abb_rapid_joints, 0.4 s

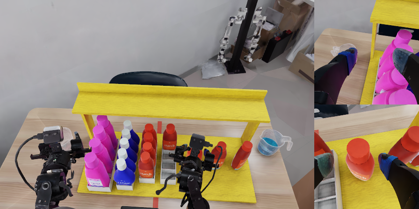R joints 2 2 -15 98 -1 -29 -29, 376 -139 176, 85 -19 -49, -21 -98 1, 60. L joints 11 -28 -20 128 -28 12 43, 322 280 312, 93 18 -31, 19 -98 0, 48. Camera -79 -25 940, 65 4 -76, 5 -100 0
T_ROB_R: MoveAbsJ [2.4,1.6,-14.5,98.1,-1.2,-29.0,-29.1], vmax, fine, tool0;
T_ROB_R: g_MoveTo 60.5;
T_ROB_L: MoveAbsJ [10.6,-28.3,-19.8,127.6,-28.5,12.5,42.8], vmax, fine, tool0;
T_ROB_L: g_MoveTo 48.5;

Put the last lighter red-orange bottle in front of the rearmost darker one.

T_ROB_R: MoveAbsJ [6.2,3.2,-14.7,93.6,2.3,-29.5,-27.8], vmax, fine, tool0;
T_ROB_R: g_MoveTo 59.9;
T_ROB_L: g_MoveTo 49.4;
